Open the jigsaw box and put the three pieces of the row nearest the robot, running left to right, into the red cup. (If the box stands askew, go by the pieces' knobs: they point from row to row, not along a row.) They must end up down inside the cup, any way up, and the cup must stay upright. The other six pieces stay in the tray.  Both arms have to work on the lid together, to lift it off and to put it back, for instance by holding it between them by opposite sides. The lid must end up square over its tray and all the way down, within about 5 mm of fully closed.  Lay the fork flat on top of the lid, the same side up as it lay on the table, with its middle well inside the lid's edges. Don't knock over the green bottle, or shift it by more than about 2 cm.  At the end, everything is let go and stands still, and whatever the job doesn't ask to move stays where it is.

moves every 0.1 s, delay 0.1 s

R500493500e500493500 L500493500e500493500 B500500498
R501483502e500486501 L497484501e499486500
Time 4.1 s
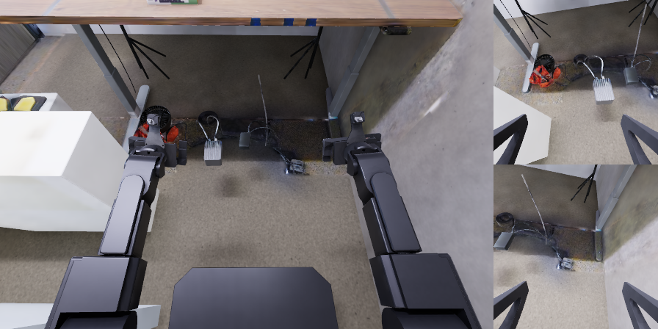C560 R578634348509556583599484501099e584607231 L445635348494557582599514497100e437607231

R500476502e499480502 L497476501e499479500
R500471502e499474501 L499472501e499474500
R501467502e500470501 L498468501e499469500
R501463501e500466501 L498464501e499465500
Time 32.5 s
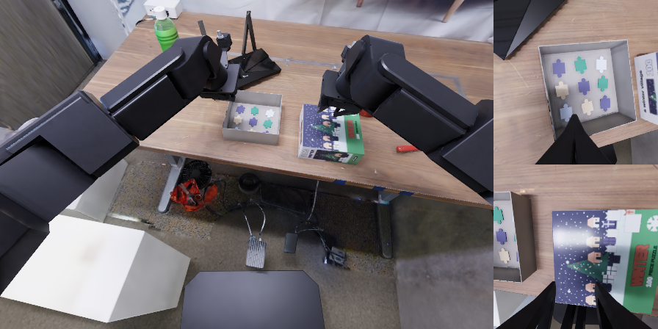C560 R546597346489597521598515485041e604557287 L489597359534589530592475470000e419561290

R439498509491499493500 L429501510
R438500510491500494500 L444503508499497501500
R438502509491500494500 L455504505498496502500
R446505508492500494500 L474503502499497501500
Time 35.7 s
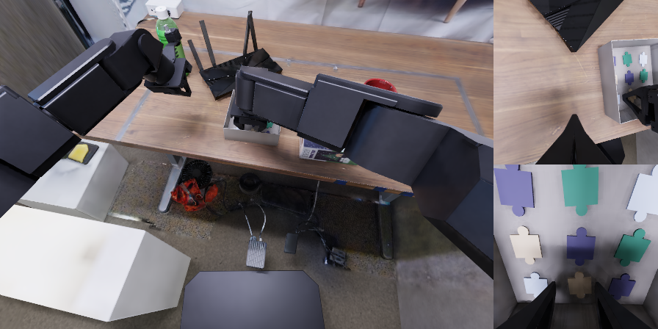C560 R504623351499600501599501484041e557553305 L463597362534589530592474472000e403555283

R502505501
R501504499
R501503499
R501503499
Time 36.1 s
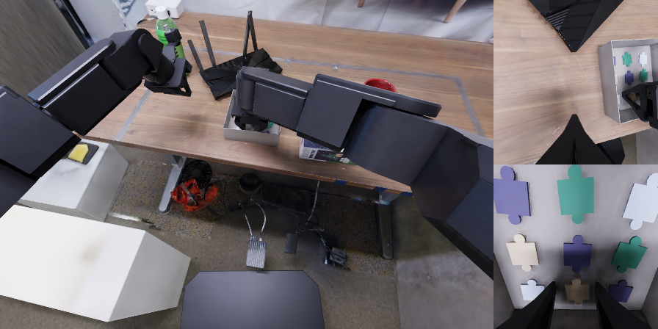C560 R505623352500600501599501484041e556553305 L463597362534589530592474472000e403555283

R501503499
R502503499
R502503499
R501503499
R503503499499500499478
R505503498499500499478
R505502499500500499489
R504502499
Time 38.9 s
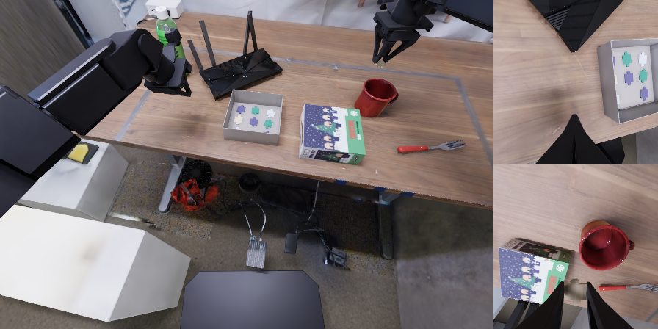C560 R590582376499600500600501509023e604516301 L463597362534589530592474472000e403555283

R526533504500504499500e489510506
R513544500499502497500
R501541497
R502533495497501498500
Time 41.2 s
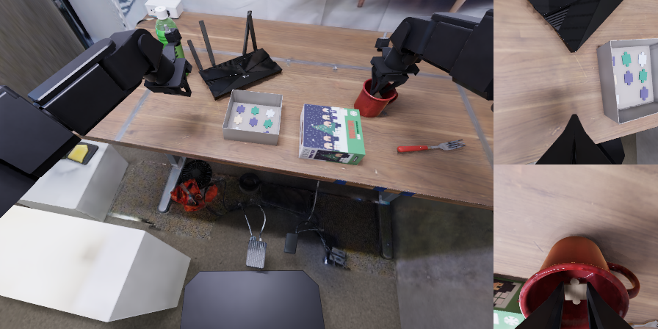C560 R596611376500600501600500507023e595529305 L463597362534589530592474472000e403555283

R501506499500502500507
R501503499
R501503498
R500503498
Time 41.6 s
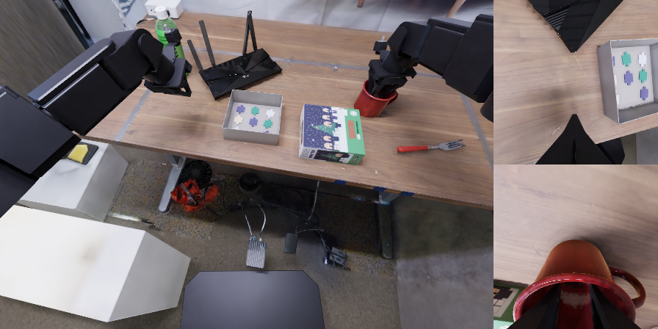C560 R596612377500600501600500506030e593530305 L463597362534589530592474472000e403555283

R499503498
R499503498
R504492501
R509481504
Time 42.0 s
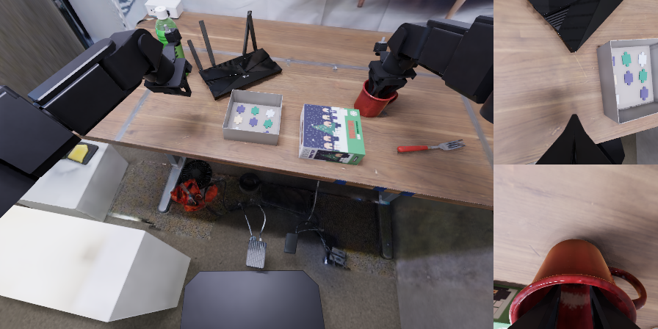C560 R596613376500600500600500506030e594529305 L463597362534589530592474472000e403555283

R507459505
R508439506
R483441504504498501500
R454460500503497501500
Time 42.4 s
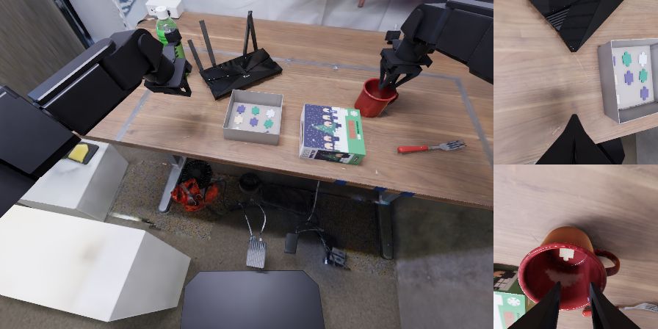C560 R601597376502600501600498500030e600523303 L464597362534589530592474472000e403555283

R426484491500493502540
R418497487500494502540
R418499484499497502529
R419501481497498501510
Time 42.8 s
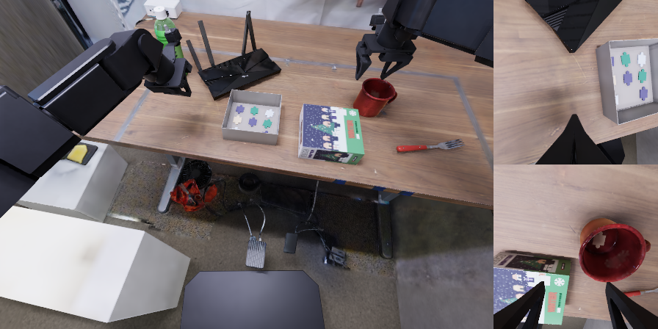C560 R579594373502600500600498500067e601519303 L463597362534589530592474472000e403555283

R421503478496499502500
R423504476496500502500
R425504475496501501500
R425503476496501501500
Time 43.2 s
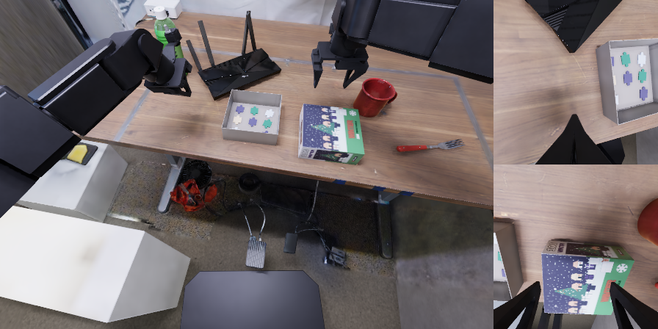C560 R549595364503600496600497493073e588522308 L463597362534589530592474472000e403555283

R424503477496501501500
R427503476495501501500
R428503476495502501500e447500510
R430503478496503501500e444499508
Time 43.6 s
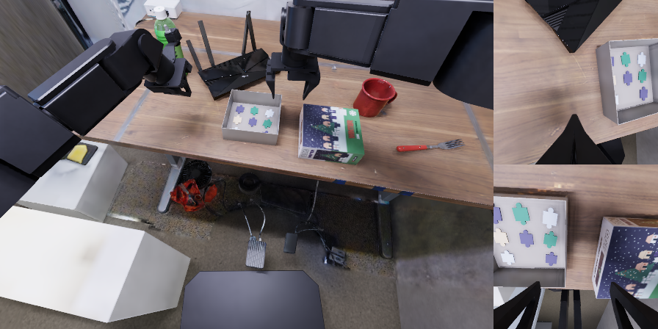C560 R524597356502599490599497490073e573524312 L463597362534589530592474472000e403555283

R447510486498502498500
R460518489498503499500
R483534494498503499500
R496545497498502500500
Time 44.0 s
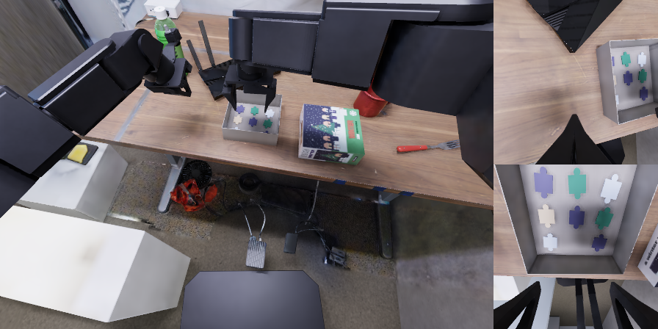C560 R502601349502599488599496488073e555527313 L463597362534589530592474472000e403555283

R504544500498503500500
R504539502
R498526502
R497518501
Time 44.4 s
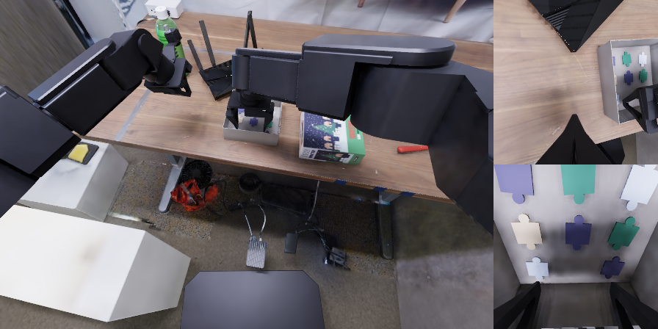C560 R503620348502599485599496486073e550538311 L463597362534589530592474472000e403555283

R498513502
R499512502
R500509501
R501508498
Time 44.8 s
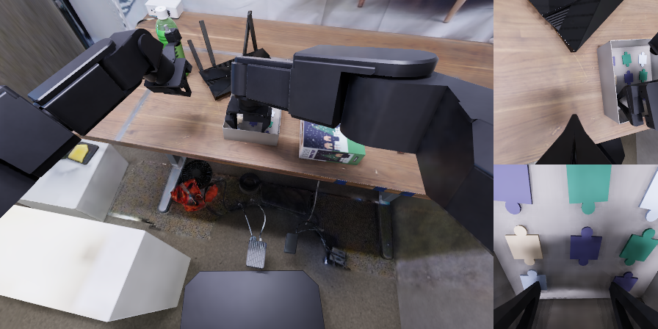C560 R502623350501599486599497486073e548540310 L463597362534589530592474472000e403555283

R502507496500501499460
R502507496499500499460
R502507495499500499460
R503507496499500499462
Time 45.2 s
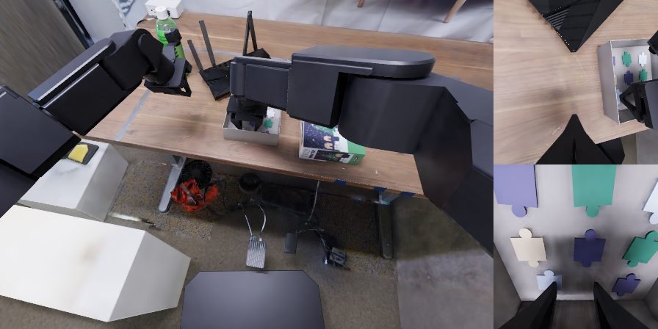C560 R502623350501599487599497486030e547540310 L463597362534589530592474472000e403555283

R503507496499500499478
R503507496
R503506496
R502506496
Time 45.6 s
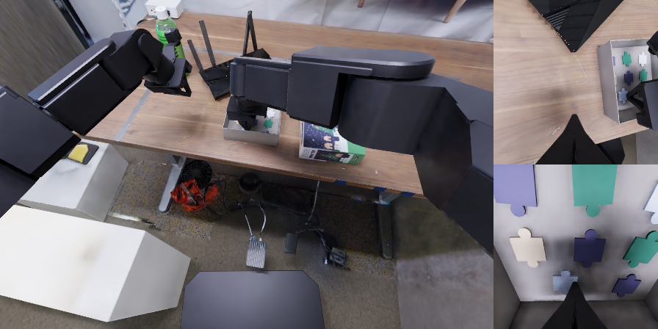C560 R502623350501599487599497486000e547541310 L463597362534589530592474472000e403555283

R502506496
R503496499
R504486503
R500483505508500501540
R497483508518500502540
R492487504511498504540
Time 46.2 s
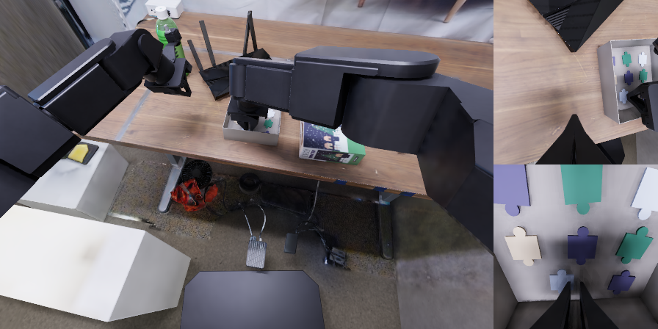C560 R504620352503600499598497483030e549541310 L463597362534589530592474472000e403555283

R486495498502497504531
R490504498500499502518
R492505499500499501507
R496505501
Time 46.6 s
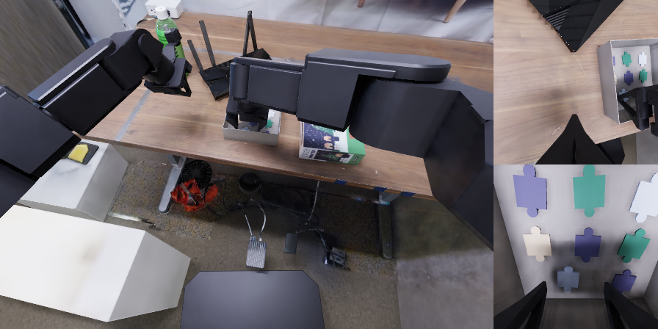C560 R501621351501600500599499485060e553542310 L463597362534589530592474472000e403555283

R498505503
R498505502
R497504501
R497502502
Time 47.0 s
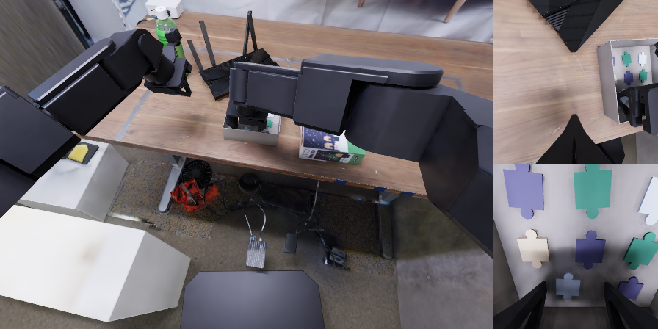C560 R501623351501600500599500485060e551544309 L463597362534589530592474472000e403555283

R498502501
R498502500
R498501500
R498501500
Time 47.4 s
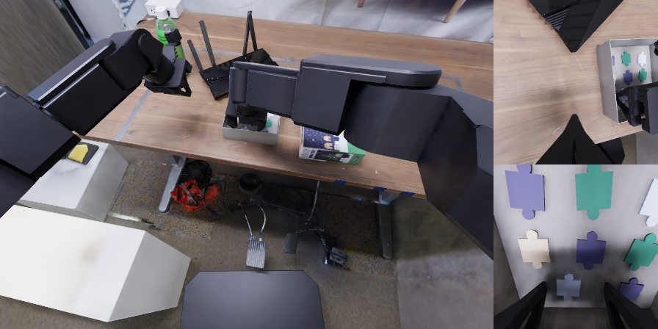C560 R501623352500600501599500485060e551544309 L463597362534589530592474472000e403555283

R499501500
R498501500
R498501500
R493501500500500501460
R488501501500500501460
R492502500499501500474
R496502500499500500494
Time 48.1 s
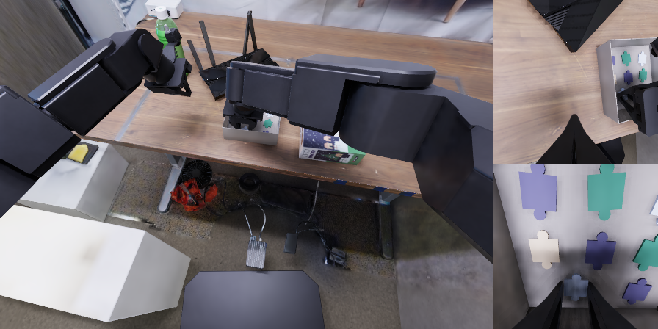C560 R499623352500600501599500485022e549543309 L463597362534589530592474472000e403555283

R499490503
R501479506501500500500
R501457509
R499439510502498500500
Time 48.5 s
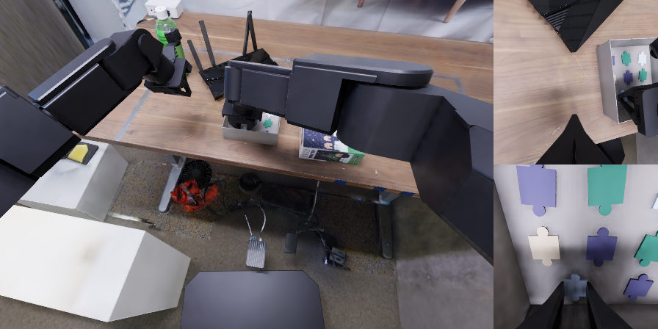C560 R499622351501600498599499484022e549542309 L463597362534589530592474472000e403555283

R513432517504497501500
R525439516503496501500
R552461515501496501500
R567473518502496500500e560480498
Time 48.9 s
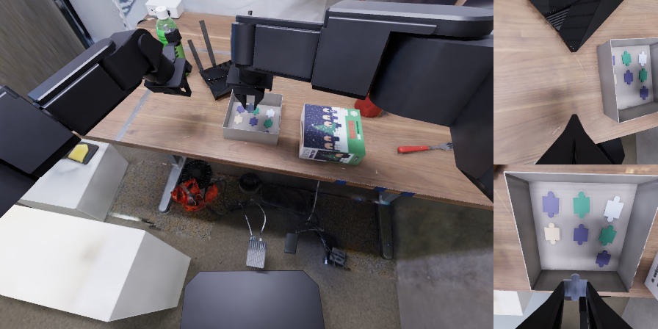C560 R508599357500600500599500488022e562528312 L463597362534589530592474472000e403555283

R575479516501497500500
R572478518501496500500
R567472518502496500500
R569471520503497500500
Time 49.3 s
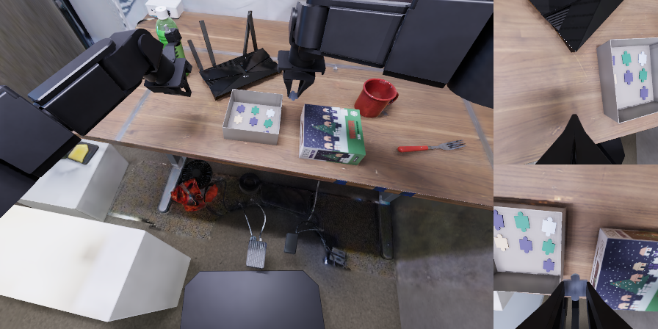C560 R534595361500600498600500493022e582523310 L463597362534589530592474472000e403555283

R571475519502496500500
R575477519502498499500
R576476521502499499500
R578474522502499499500
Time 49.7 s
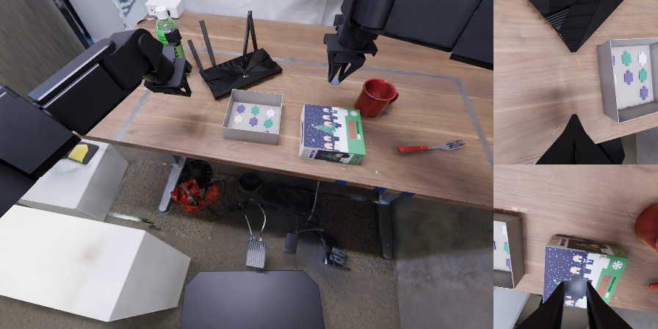C560 R560589367498600498600502502022e598517305 L463597362534589530592474472000e403555283

R579474522502500499500
R578474521502501499500
R563491518502502498500
R548508514503503498500
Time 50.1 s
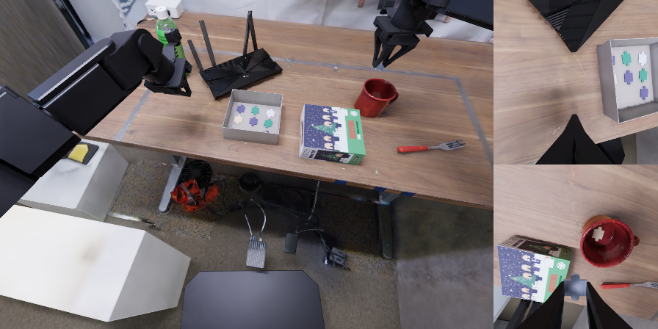C560 R590583374499600499600502508022e605514301 L463597362534589530592474472000e403555283

R525528507
R509543501e485519509
R497542498e482518510
R496528500
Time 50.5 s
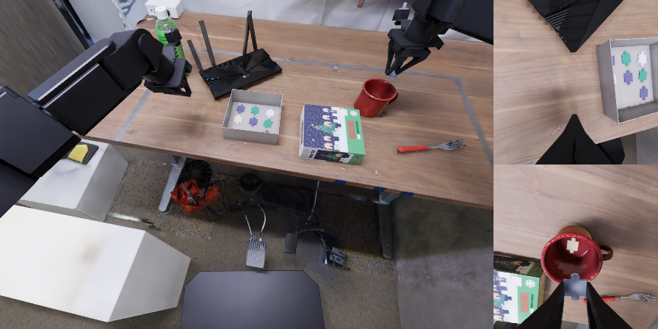C560 R597595376500600501600500506022e603517301 L463597362534589530592474472000e403555283

R499508504
R501498503
R499496503
R497496502
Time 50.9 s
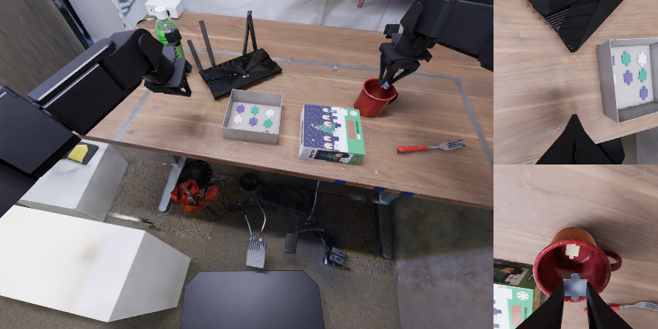C560 R597600376501600500600499506022e600521303 L463597362534589530592474472000e403555283

R497496502
R497496502
R498496502
R498497502
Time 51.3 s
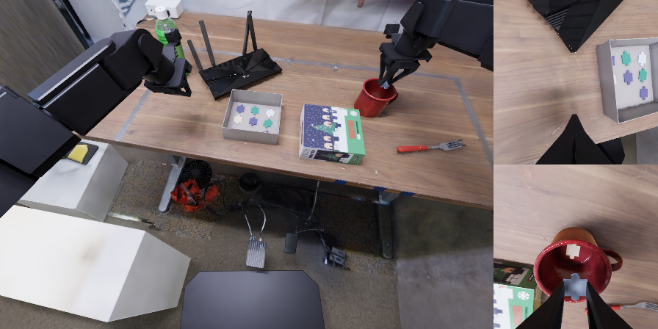C560 R597600376500600500600500506022e600521303 L463597362534589530592474472000e403555283

R498498501
R499498501
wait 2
R498508501
R496517502499500500500
R497525501
R501535497
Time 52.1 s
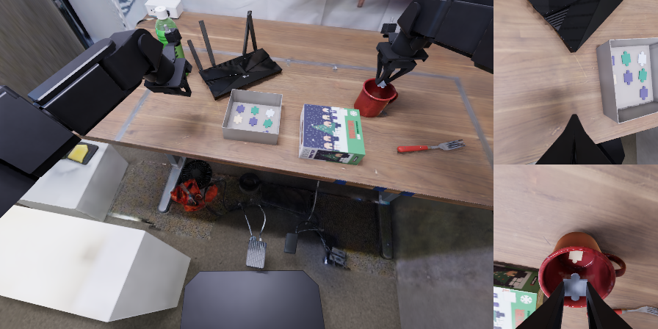C560 R594603378499600502600500507022e596523305 L463597362534589530592474472000e403555283

R506532495
R508524497
R506511499500502500507
R505505499499502500507
